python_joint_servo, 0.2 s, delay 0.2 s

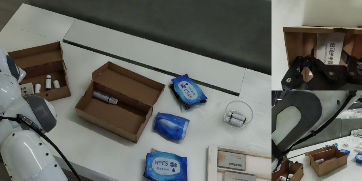R joints 55 63 -5 -67 5 131 102, 470 586 20, 0 0 -100, 81 59 0, 70. Camera -11 -160 1253, 47 17 -86, 34 -94 0
arm.servo_j([0.952, 1.105, -0.080, -1.176, 0.086, 2.283, 1.783])
arm.gripper.move(0.070)

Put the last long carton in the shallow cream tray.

arm.servo_j([0.953, 1.109, -0.080, -1.166, 0.086, 2.277, 1.785])
arm.gripper.move(0.071)
